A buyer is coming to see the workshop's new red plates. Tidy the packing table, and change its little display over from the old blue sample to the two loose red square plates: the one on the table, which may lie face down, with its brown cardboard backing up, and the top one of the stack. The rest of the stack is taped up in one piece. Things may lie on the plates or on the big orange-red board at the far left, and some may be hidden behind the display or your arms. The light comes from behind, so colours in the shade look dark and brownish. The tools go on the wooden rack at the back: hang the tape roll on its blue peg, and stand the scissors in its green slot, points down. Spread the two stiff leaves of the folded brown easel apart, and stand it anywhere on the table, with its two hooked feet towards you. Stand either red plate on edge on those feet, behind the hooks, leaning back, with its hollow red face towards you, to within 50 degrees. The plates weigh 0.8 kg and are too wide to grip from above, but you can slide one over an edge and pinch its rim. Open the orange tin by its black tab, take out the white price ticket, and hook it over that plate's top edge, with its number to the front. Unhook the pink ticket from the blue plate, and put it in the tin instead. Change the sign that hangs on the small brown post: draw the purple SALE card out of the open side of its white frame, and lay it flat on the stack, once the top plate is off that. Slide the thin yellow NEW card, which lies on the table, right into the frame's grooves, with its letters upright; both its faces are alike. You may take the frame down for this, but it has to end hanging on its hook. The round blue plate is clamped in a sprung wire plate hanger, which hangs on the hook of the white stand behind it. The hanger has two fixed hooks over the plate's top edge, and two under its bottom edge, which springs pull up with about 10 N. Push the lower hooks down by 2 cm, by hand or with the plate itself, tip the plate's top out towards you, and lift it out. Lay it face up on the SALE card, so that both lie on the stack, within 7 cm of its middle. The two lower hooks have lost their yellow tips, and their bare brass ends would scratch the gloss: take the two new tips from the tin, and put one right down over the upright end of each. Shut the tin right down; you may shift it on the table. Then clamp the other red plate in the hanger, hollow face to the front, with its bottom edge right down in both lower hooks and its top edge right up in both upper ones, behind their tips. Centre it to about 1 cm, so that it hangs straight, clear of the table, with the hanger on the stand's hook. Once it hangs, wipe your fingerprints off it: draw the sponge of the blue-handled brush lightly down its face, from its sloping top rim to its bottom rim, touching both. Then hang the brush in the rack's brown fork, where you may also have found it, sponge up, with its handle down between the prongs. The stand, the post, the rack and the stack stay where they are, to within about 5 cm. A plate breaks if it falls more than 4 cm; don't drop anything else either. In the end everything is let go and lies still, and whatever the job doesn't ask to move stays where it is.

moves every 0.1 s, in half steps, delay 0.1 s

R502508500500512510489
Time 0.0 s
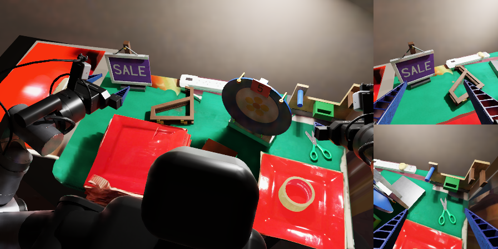C555 R601658359500560580600499502104e616659264 L447659399549529583586498450104e381676302

R504514501498524521489
R506518501497528523493e503490487
R506518501499528523500e504484483
R506520499498528521500
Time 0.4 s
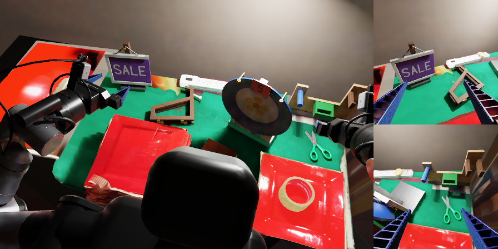C555 R602661359504561579598513485093e616658263 L447659399549529583586498450104e381676302

R504520499498530521500
R504518499499528523500
R504516501499528523500
R506518501497528523500e503482493
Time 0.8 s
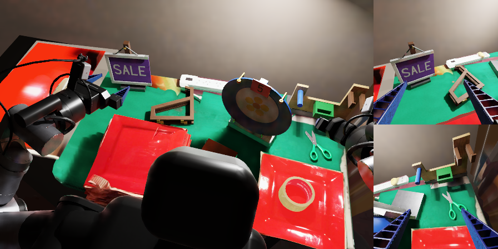C555 R603664359511563577589529464093e616658262 L447659399549529583586498450104e381676302

R504518501497528523500e504478491
R506518499499530523500
R506518501499528523500
R504518501499528523500
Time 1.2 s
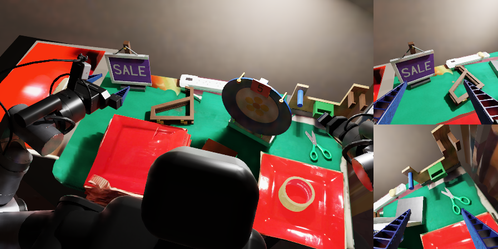C555 R604668359515566573574541447093e616655262 L447659399549529583586498450104e381676302

R506518501499530523500e502486500
R504518499499528523500e503482497
R506518499497528523500
R506520501497528523500
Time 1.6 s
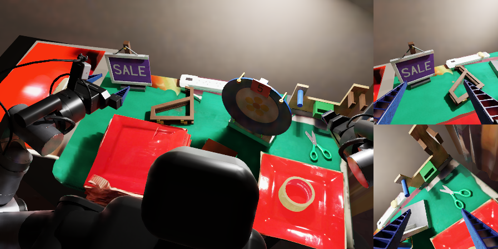C555 R605672359519570569551553432093e617654262 L447659399549529583586498450104e381676302

R506516501499528523500
R506518501499528523500
R506518501499530523500e502486500
R506518501497530525500e503482497
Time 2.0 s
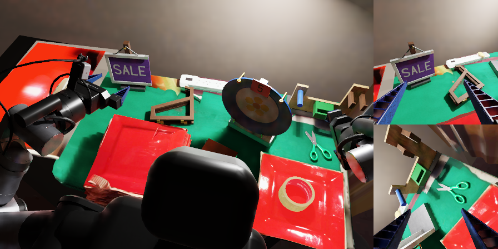C555 R606675359521574564525559423093e616654264 L447659399549529583586498450104e381676302

R506518499497528523500
R504516501499528523500
R504516501499528523500
R506518501499530525500e500494502
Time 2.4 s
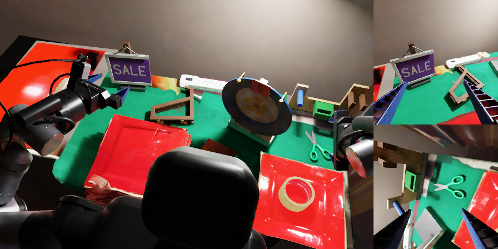C555 R607679359520579558498560420093e617653265 L447659399549529583586498450104e381676302

R506518501499530525500e502490498
R506518499497528523500
R504518501497528523500
R504518501499530523500
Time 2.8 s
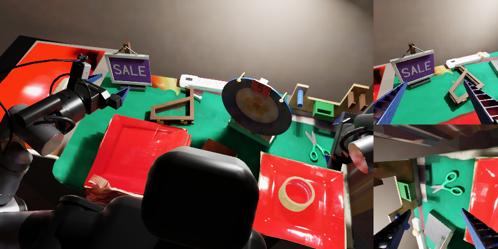C555 R609682359518583553471556423093e617652265 L447659399549529583586498450104e381676302

R504518499499530525500
R506518499499528525500e502494498
R506518499497528525500e501492496
R508518500497530523500
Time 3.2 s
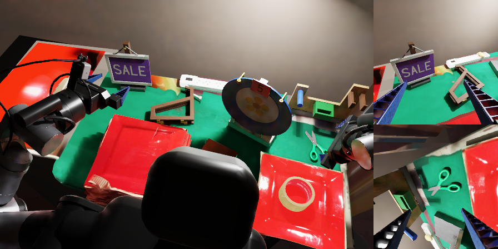C555 R610686359514586549445548431093e616654266 L447659399549529583586498450104e381676302

R504518501499530523500
R504518501499528523500
R506520499497528523500
R504518499497530525500e500500498
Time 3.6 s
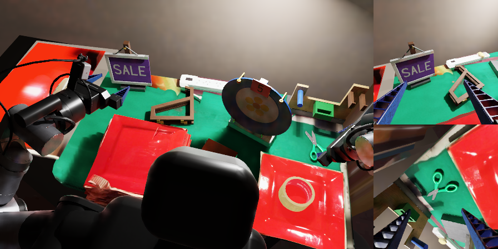C555 R611689359510589545425536445093e616655266 L447659399549529583586498450104e381676302

R504518499499530525500e501500496
R506518501499530523500
R504518501499528525500
R502510502499516515500
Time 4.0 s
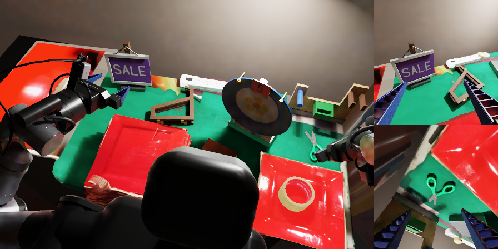C555 R612693359504590543410521463093e616656266 L447659399549529583586498450104e381676302

R502510500499514513500
R500510502499518515500
R502512500499520516500
R504510499499518516500
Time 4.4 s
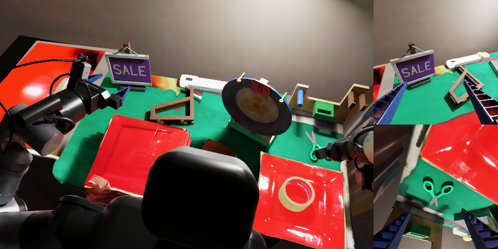C555 R612695359500591542404511475093e616658266 L447659399549529583586498450104e381676302

R502512502499518516500
R502512502499520516500
R500508502500512510500
hold
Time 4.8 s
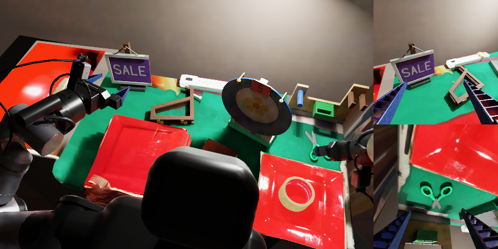C555 R613697359495591542401501487093e615660266 L447659399549529583586498450104e381676302

Re502492498
Re503492497
hold
hold
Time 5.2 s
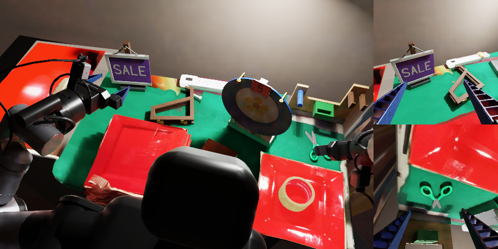C555 R613697359495590542401500488093e615659265 L447659399549529583586498450104e381676302

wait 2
R498528500
R496558501
R495558503
R496538509
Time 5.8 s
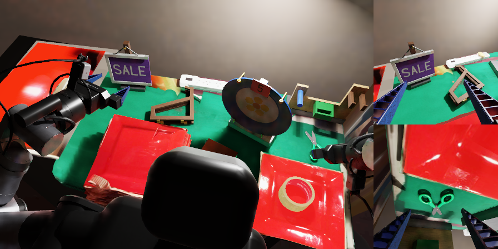C555 R613704360495590542401500488093e615662264 L447659399549529583586498450104e381676302

R499530515
R499530515
R498516509500500498460
R499504504500500498460
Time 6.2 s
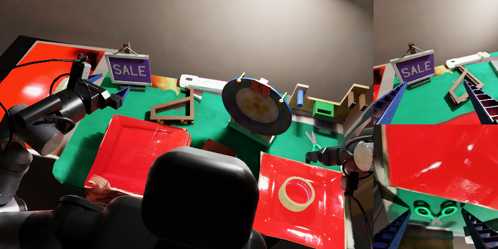C555 R612711362495590542401500488086e614665265 L447659399549529583586498450104e381676302

R498502500500498500460
R500502500500500500460
R500502500500500500460
R500502498500500500460
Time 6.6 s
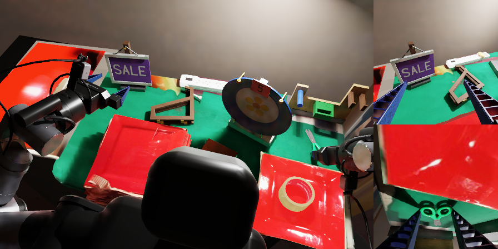C555 R612711362495590542401500488055e614666266 L447659399549529583586498450104e381676302

R500502498500500500460
R500478500
R500452500
R501434504
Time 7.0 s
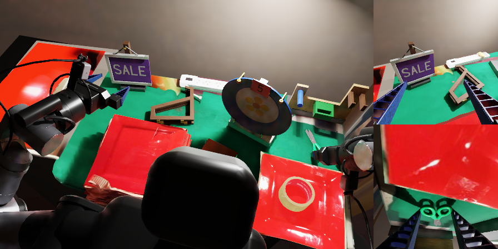C555 R612708362495591542401500488055e614665266 L447659399549529583586498450104e381676302

R500434502
R500460502
R502484502
hold
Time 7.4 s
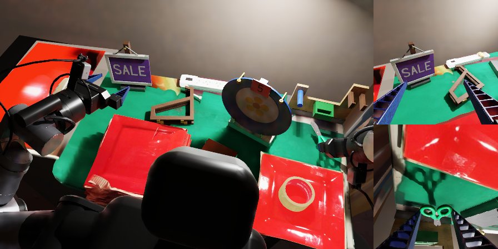C555 R612699362495590543401500488055e615660268 L447659399549529583586498450104e381676302

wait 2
R500496502497488488490
R501494504495476477490
R501490506496472472490
R501490506496472472490
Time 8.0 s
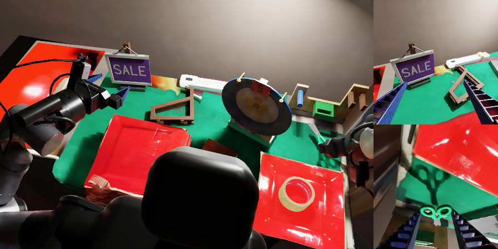C555 R612698363500592540403510478055e615658270 L447659399549529583586498450104e381676302

R502488508498472472490
R502486510498472474490
R502484510496472474490
R503482512496472472490
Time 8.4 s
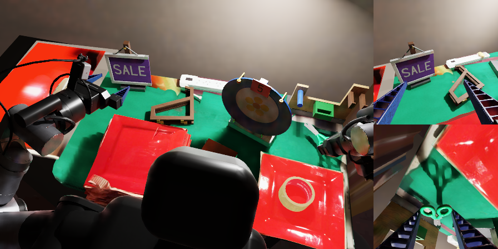C555 R613696364509592539413527458055e615655273 L447659399549529583586498450104e381676302

R501478514498472472490
R499476515498472472490e500472510
R501474514498472474490e500470508
R501472516500470473490
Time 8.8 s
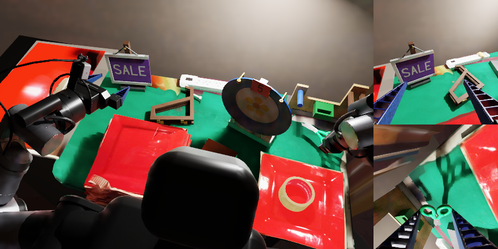C555 R613692366519590540430541441055e615651276 L447659399549529583586498450104e381676302

R500472518500470473490
R500472520498472474490
R502472518498472474490
R500474518498472474490
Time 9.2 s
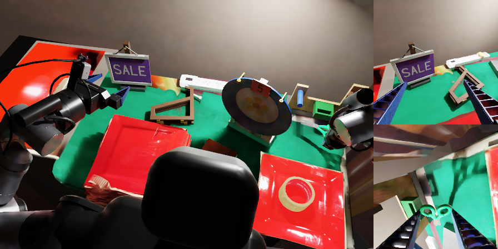C555 R614687369526586543450551430055e614648278 L447659399549529583586498450104e381676302

R500476518500472473490
R500476518500472473490
R501476516498472472490
R501474516498472472490e500480498
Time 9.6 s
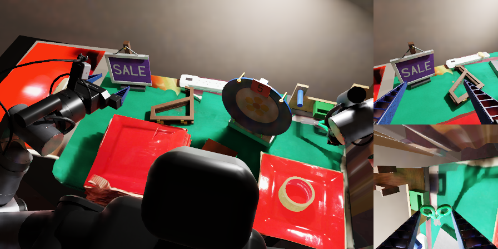C555 R614682373534580549479557421055e614646279 L447659399549529583586498450104e381676302

R499476516500470473490e501480496
R501476516500470473490
R501476516498472474490
R501474516498474474490
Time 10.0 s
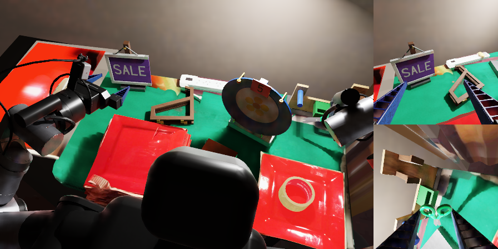C555 R615677376538574555507557418055e614643279 L447659399549529583586498450104e381676302

R499470516500472471490
R499470516500472471490
R499468516500472473490
R499468516500472473490
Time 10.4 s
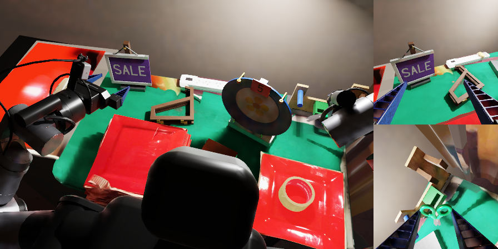C555 R615672379540567562534552422055e614641278 L447659399549529583586498450104e381676302

R502468518500472471490
R500470518500472471490
R500470518500474473490
R498472519500474473490
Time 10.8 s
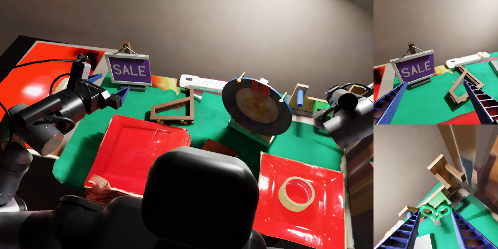C555 R616666382539560570559542431055e615639276 L447659399549529583586498450104e381676302

R498474519500472471490
R498478519500472471490
R498484519500472473490
R498492519498474474490
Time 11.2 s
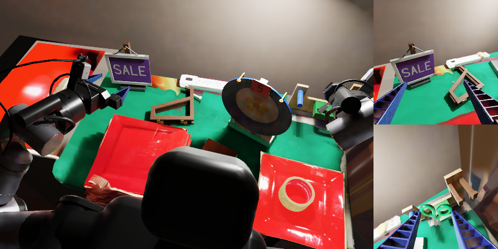C555 R615661386536552577578528445055e615637275 L447659399549529583586498450104e381676302

R500496510499486484490
R500500510501486485490
R499498513500482482490
R498502511499482484490
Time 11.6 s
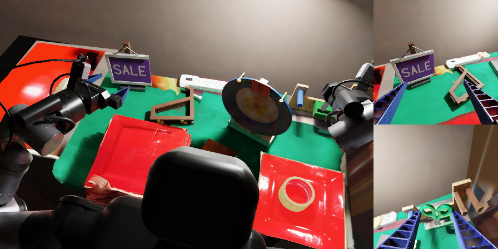C555 R615660389532548582588517456055e615637273 L447659399549529583586498450104e381676302

R499500513501484485490
R501504512501484484490
R499504513500482482490
R502502508499488488490
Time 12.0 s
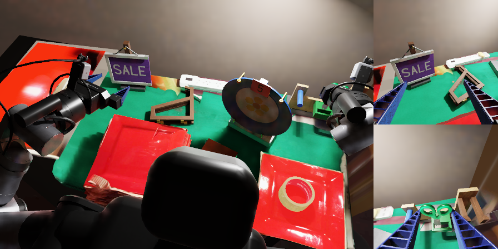C555 R614661391526545585594506468055e616637271 L447659399549529583586498450104e381676302

hold
hold
hold
hold
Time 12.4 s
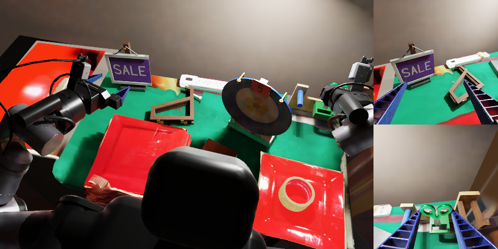C555 R615661392525544586596502471055e616637271 L447659399549529583586498450104e381676302

R498504498502498500490
R497508497504496499490
R497510495504496499490
R497506497
R498506498
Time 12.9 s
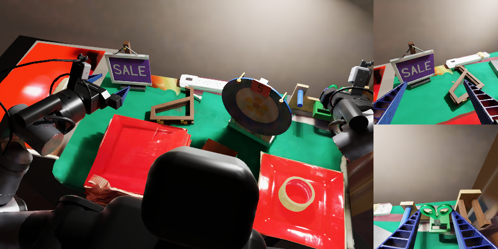C555 R615663391524543587596503473055e616636268 L447659399549529583586498450104e381676302

R498506500
R498510500
R498506500
R496508501
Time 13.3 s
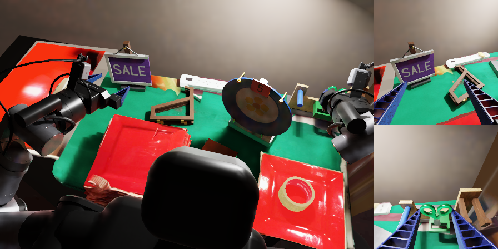C555 R615664391524542587596502473055e616637268 L447659399549529583586498450104e381676302

R496510501
R496514501
R496510501
R496508501
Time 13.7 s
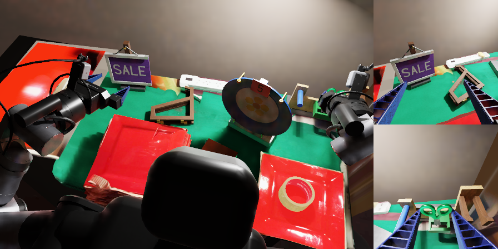C555 R615666391524542587596502473055e616637268 L447659399549529583586498450104e381676302

R496510501
R496514501
R496510501
R496508501
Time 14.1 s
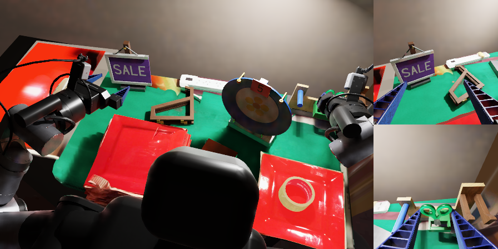C555 R615668391524542587596502473055e616638268 L447659399549529583586498450104e381676302

R496510501
R496514501
R498508500
R496508501
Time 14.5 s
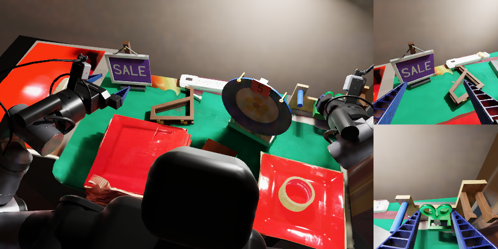C555 R615670391524542587596502473055e616639268 L447659399549529583586498450104e381676302

R498510500
R496514501
R496508501
R496508501
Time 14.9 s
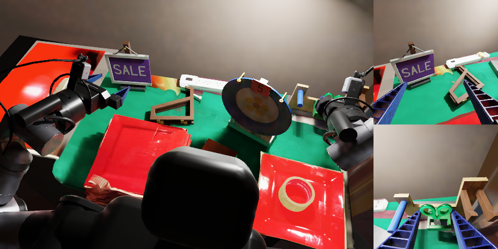C555 R615672391524542587596502473055e617640268 L447659399549529583586498450104e381676302

R496510501
R496514501
R496508501
R496508501
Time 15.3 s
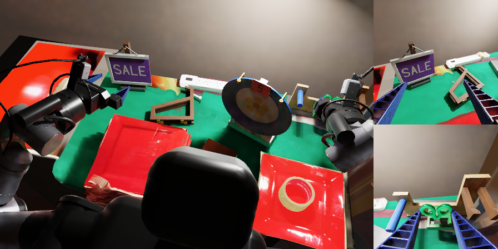C555 R615674391524542587596502473055e617640268 L447659399549529583586498450104e381676302

R497510503
R496514501
R498508500
R498508500
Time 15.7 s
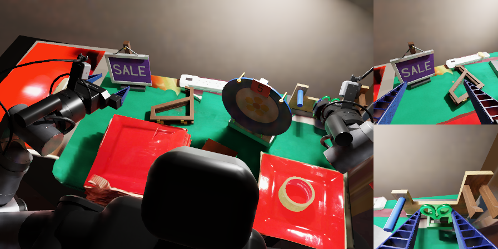C555 R615675391524542587596502473055e617641268 L447659399549529583586498450104e381676302

R498510502
R498514500
R498508500
R498508500
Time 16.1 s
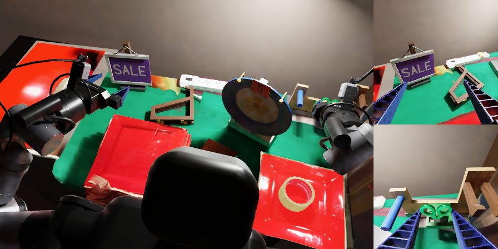C555 R615677391524542587596502473055e617642268 L447659399549529583586498450104e381676302

R498510502
R498512500
R498508500
R498508500
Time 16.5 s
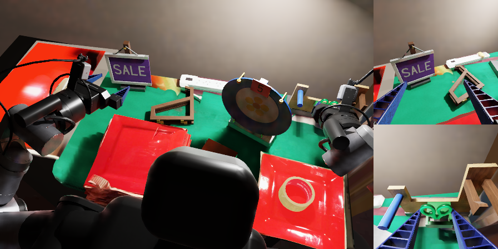C555 R615679391524542587596502473055e617643268 L447659399549529583586498450104e381676302

R498510502
R500512500
R500508500
R500508500
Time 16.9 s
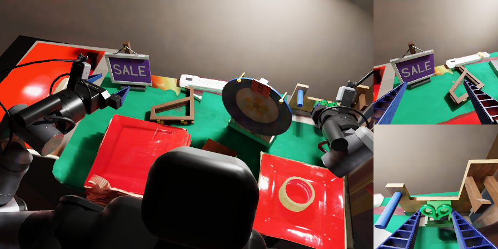C555 R615681391523542587596502473055e617644268 L447659399549529583586498450104e381676302

R500510502
R500514500
R500508500
R498508500
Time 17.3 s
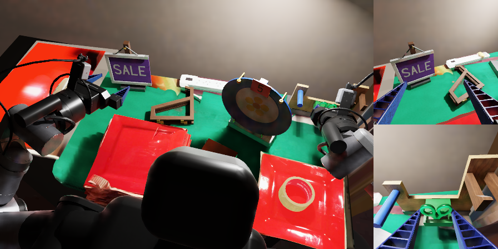C555 R615683391524542587596502473055e617645268 L447659399549529583586498450104e381676302

R498510502
R500514500
R500508500
R500502500500500500516
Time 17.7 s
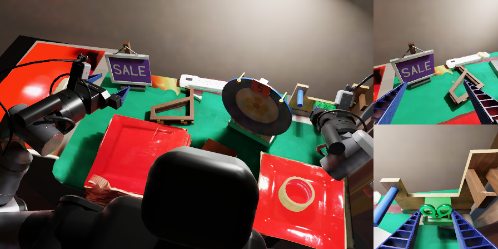C555 R615685391523542587596502473055e617646268 L447659399549529583586498450104e381676302

R498500502500500500516
R498500502500500500514
hold
hold
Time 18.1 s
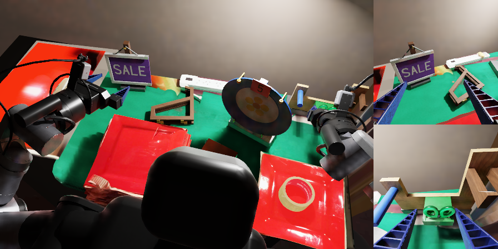C555 R615685391523542588596502473070e617645267 L447659399549529583586498450104e381676302

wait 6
R492496471498498500500
R483492442496498501500
R476490429494496499500
R478496456494496501500
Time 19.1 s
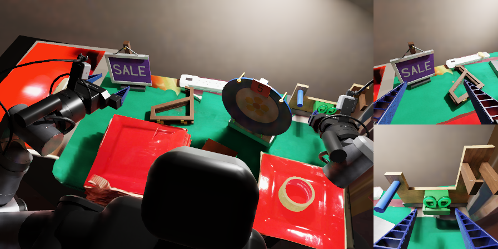C555 R614684384523544587596502473070e617640262 L447659399549529583586498450104e381676302

R479506458486496501470
R475514442476494503470
R478508445478492501483
R478506445478492501500
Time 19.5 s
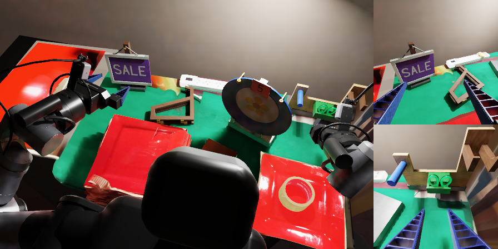C555 R610685373520555581597500477042e616630256 L447659399549529583586498450104e381676302

R474508438474492502500
R479504443476492501500
R480504445478492501500
R480506437474492502500
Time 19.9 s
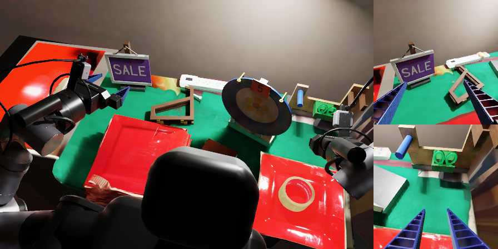C555 R605687361514569571598498483041e613621252 L447659399549529583586498450104e381676302

R481506443478492501500
R484504444478494501500
R480508435474492504500
R482502445478492503500
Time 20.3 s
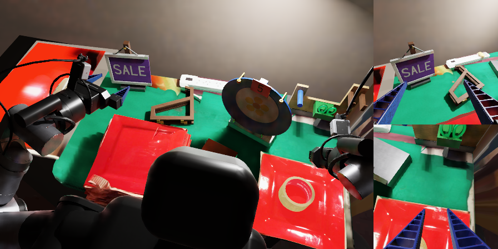C555 R601689348509581557599497489041e610615249 L447659399549529583586498450104e381676302

R484504444478492503500
R481504441476492503500
R486502444478494503500
R491500469488496501500e491484496
